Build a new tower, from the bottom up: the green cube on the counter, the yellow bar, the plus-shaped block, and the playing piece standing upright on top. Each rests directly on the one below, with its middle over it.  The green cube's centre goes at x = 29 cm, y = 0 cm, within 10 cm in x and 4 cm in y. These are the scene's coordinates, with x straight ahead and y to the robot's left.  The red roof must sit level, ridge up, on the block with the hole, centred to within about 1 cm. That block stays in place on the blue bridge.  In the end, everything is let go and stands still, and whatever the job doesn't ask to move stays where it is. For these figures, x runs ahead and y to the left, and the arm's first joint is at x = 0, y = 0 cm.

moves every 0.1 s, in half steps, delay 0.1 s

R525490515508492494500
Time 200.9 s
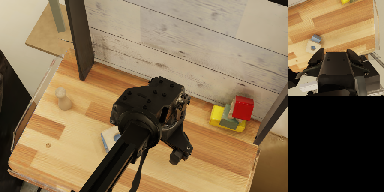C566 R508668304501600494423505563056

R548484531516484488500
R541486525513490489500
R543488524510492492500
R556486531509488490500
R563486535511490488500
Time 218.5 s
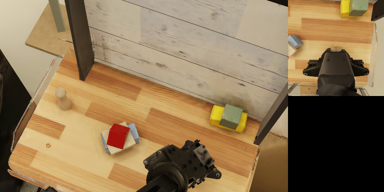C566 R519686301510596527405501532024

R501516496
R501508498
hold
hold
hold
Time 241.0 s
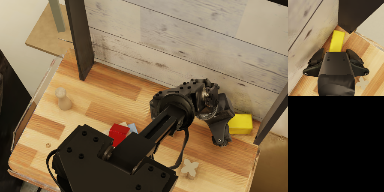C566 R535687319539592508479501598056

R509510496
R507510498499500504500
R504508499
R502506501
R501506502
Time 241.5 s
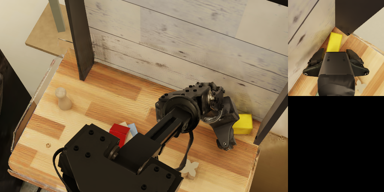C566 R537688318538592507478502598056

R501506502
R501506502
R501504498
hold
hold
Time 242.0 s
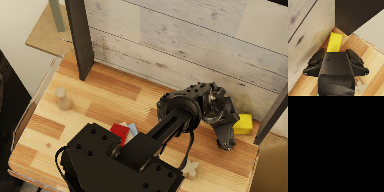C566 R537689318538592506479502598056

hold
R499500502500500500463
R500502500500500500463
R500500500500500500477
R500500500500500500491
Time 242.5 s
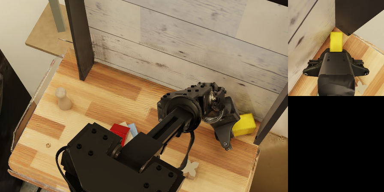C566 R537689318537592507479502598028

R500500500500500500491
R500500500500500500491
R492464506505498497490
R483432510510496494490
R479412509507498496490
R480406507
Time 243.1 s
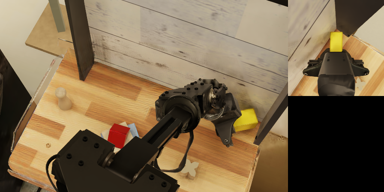C566 R536683319539592510479498598028

R455434499498498499490
R437456494496500501490
R431474488493500504490
R429488494496492501490
R423496501501488498490
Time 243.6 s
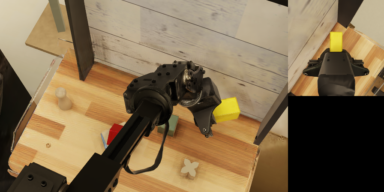C566 R525671318537592508479501598028

R435498504501486496490
R446508502499478496490
R455514499499474498490
R467510500499478498490
R479512501499480498490
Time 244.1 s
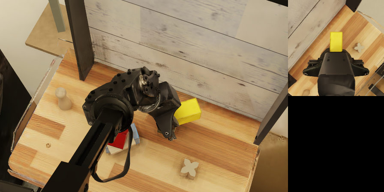C566 R511674318535593511468501595028

R487516501499480498490
R488520497497482497490
R490518497497484497490
R492510498497488497490
R495512497499494498490
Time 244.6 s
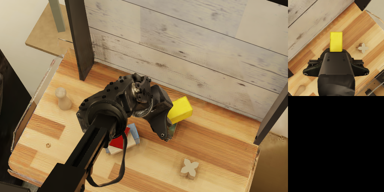C566 R509676318534593516457501590028

R494514498
R495518495
R495518497
R497512497
R496504499
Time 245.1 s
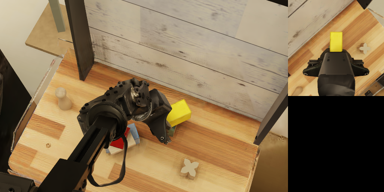C566 R509679318534592516455501590028

R496502499
R497502497
R496502499
R496502499
hold
hold
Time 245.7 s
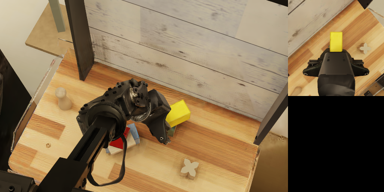C566 R508680318535592516455502589028

hold
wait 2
R500506500
R498512499
R498512499
R498508499498500501521
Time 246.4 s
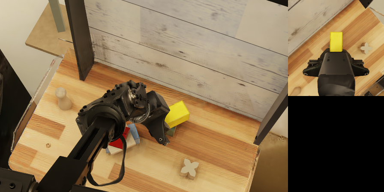C566 R508681318535592516454502589028

R500502500499500502521
R500500500499500502513
hold
hold
hold
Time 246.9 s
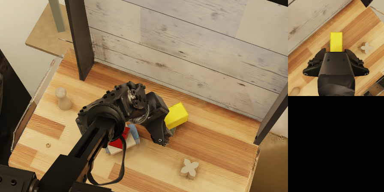C566 R508682318535592516454502589047

hold
hold
hold
hold
R504456509506502500500
R508412519513502499500
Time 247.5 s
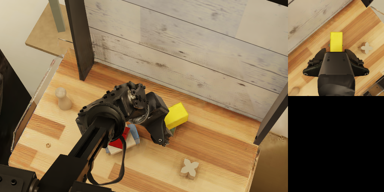C566 R508681318534593516453502588047

R514422504508490502500
R517452484497478505500
R522492456485478509500
R523510444480478511500
R523514444482478512500
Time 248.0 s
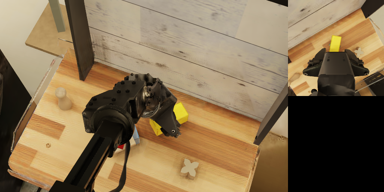C566 R510672316526595518436503577047

R524508455487480511500
R523510460489478512500
R521516460486478513500
R521520458486480513500
R520518462488478513500
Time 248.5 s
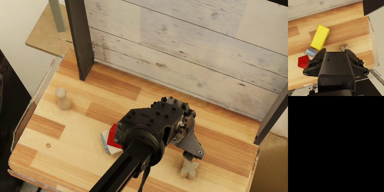C566 R515675306514598512419505558047

R519522466487478511500
R517524473489480510500
R510518484492488508500
R507514489491486510500
R505514495491478510500
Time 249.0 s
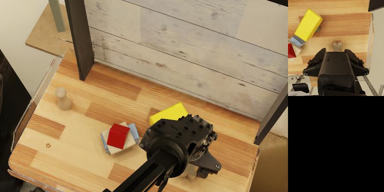C566 R518680300505600504408503539047

R505510497494488507500
R502510499
R504510501
R506512502
R507512504502502499500
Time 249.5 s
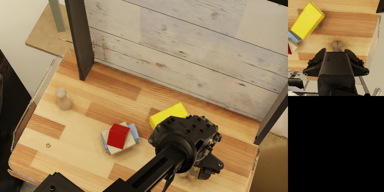C566 R518683299500600499405500531047

R505508503
R504502501
hold
hold
hold
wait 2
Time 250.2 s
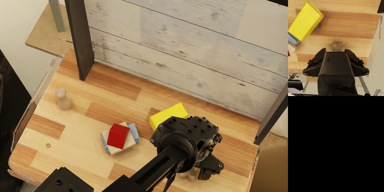C566 R519684299500600500405500532047

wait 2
R502510501
R501518502
R502520501
R501516502
R501514502
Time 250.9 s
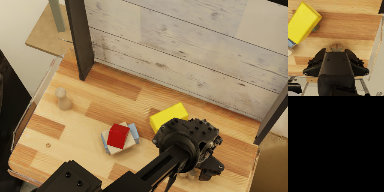C566 R519687300500600500405500532047

R503516503
R503516503
R501510502
R501504502
R503500503
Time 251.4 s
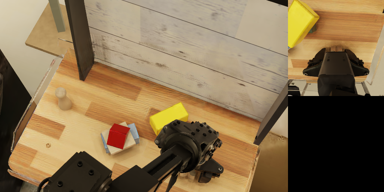C566 R520691300500600500405500532047

R501498502
hold
hold
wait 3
R500500500498502499468
R500500500498500499467
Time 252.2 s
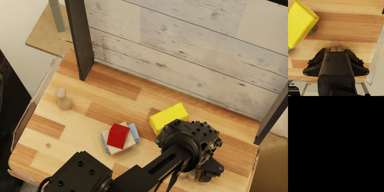C566 R520690300500600500405500532041

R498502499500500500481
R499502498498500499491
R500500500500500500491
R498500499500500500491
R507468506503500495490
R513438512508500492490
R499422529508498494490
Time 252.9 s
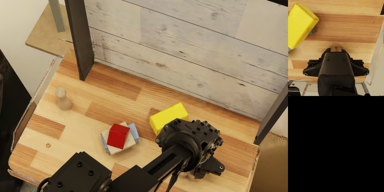C566 R520688301501600501406501533024

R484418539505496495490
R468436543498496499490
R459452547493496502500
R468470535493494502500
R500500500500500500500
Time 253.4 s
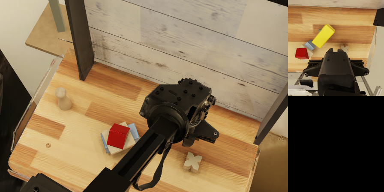C566 R516673310501600501406500534013

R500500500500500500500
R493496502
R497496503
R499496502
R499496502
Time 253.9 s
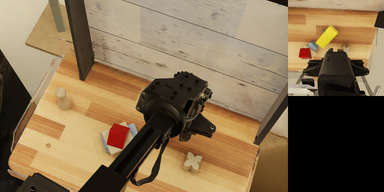C566 R515673311501600501406500534013

R514512487501500498531
R527526474501502498531
R524526471500502500518
R520528470
R517526475
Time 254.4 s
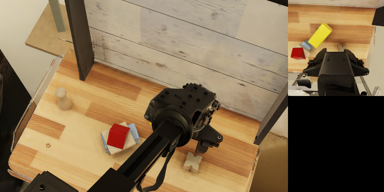C566 R518676307501600501406501534044

R512522478498502501500
R511518482
R508518486498502501500
R505516487
R502516492
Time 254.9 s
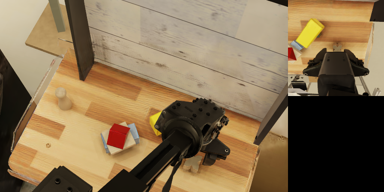C566 R521680304501600500406501535044

R500518494
R500518494
R499518496
R502512494
R500506494
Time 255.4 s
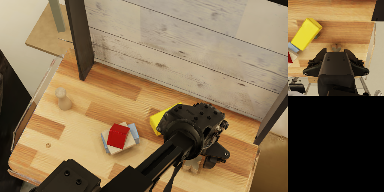C566 R521683304501600500406501535044

R500504494
R499504496
R499504496
R501504496
R501502496
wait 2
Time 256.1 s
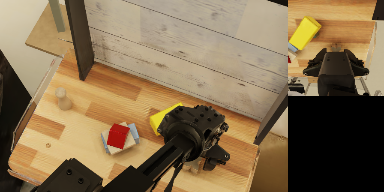C566 R521684303501600500406501535044

hold
R500510500
R500518500
R501518498
R500516500
R500516500
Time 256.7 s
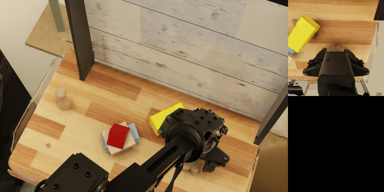C566 R522687303501600500406501535044

R501516498
R501514498
R500510500
R500504500
hold
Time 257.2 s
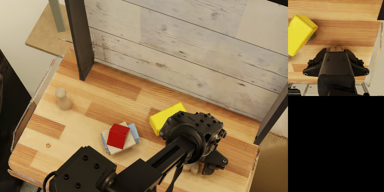C566 R522690303501600499406501534044

hold
hold
R499500502500500500471
R500500500500500500471
R500500500500500500484
R500500500500500500491
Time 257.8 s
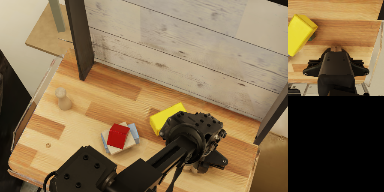C566 R522690303501600499406501534024

R500500500500500500491
R500500500498500499491
R508466510503500495490
R514432518510498492490
R501416527508498492490
R486408531505498495490
R468430535498498499490
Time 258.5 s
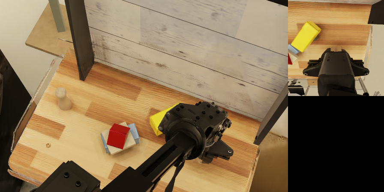C566 R523680305503600503406502535024

R452450541493498502490
R460468533496496501490
R469478531498494499490
R474486530
R478488527498498499490
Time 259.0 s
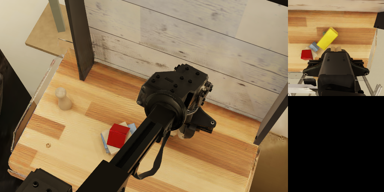C566 R515671313501600500406500535024

R485496525
R490504524499498498490
R489506520
R490504514
R497506512
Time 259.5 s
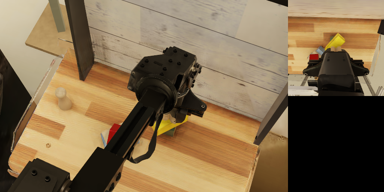C566 R512671318501600500406500535024

R500508508
R498512506
R498512506
R498508508
R498502506
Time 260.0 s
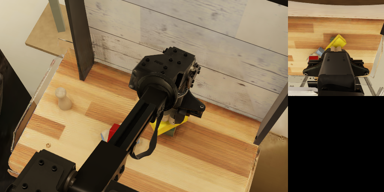C566 R512674319500600498406500535024

R498498506
R498496506
R498496506
R498498506
R499498504
hold
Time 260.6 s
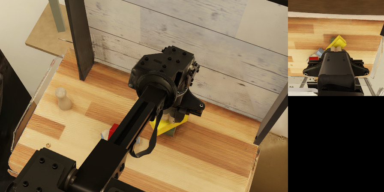C566 R512674319500600499406501534024

hold
hold
R499504502
R498512506
R499510504
R499504502500500500520
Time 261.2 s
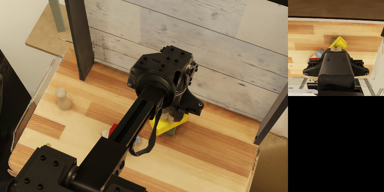C566 R512675320501600498406501534024

R502500501501500498520
R502500501500500500513
hold
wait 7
R502462509507500498500
R504422516512500495500
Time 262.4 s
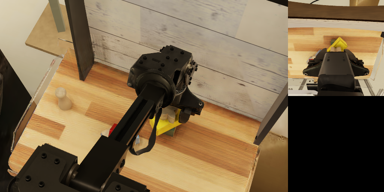C566 R512675321502600499406502534043

R476432514512500495500
R446450515511498497500
R450476508
R446498502
R435510502496500501500
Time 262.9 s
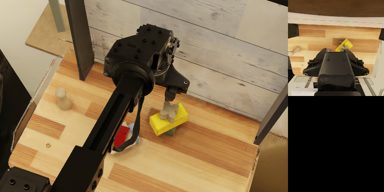C566 R505664325504600507406502534043

R424514505
R425512509
R425514509
R429514510501498496500
R429514512505496497500
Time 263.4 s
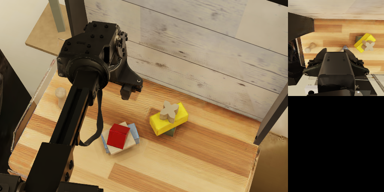C566 R488666328503600506407501536043

R428514514505496497500
R435516512
R443516512503494497500
R455514513507496498500
R467510508505498497500
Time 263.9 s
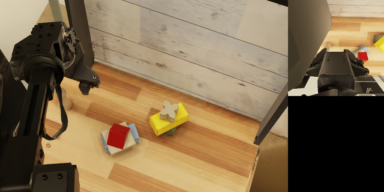C566 R472669331504600509406501535043

R474512504
R479514503505498497500
R483514504
R487510501
R494516498
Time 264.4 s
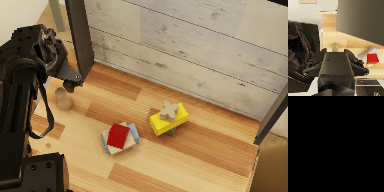C566 R466671333505599513406500535043

R499518498
R501518498
R501518496
R502514494
R500508494
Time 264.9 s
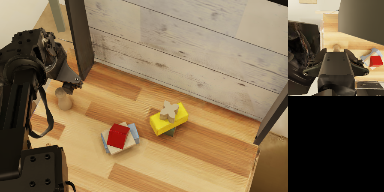C566 R466674333505599513406500535043

R499504496
R501504496
R501504496
R499504496
R501502498
hold
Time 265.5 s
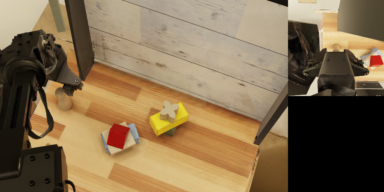C566 R466675333505599513406501535043

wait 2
R501514498
R499524498
R499522498
R499518498
R501516498
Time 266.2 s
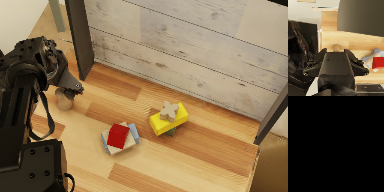C566 R466679333506599513406501535043

R501514498
R498514499
R500514500
R501510498
hold
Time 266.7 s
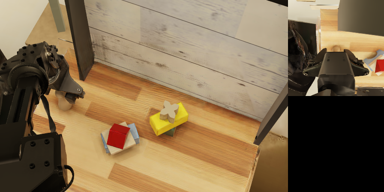C566 R466682332506599513406501534043

hold
hold
hold
R499498502500500500467
R499498502500500500467
R500498500500498500480
